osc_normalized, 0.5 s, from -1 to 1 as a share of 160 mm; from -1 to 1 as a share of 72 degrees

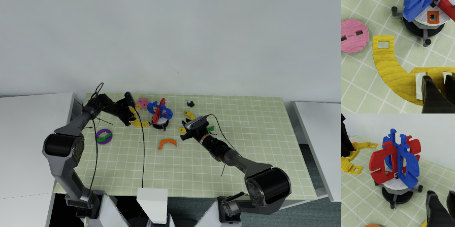R 341 -105 173, 77 54 -34, 58 -82 1, 15. L 390 159 121, 24 -45 -86, -89 -46 -1, 17. Camera -128 -32 944, 55 0 -83, 3 -100 2

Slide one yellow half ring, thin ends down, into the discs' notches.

[0.000, 0.000, 0.000, 0.000, 0.000, 0.000, 0.71, 0.021, -0.086, 0.013, 0.001, 0.000, -0.011, 1.00]
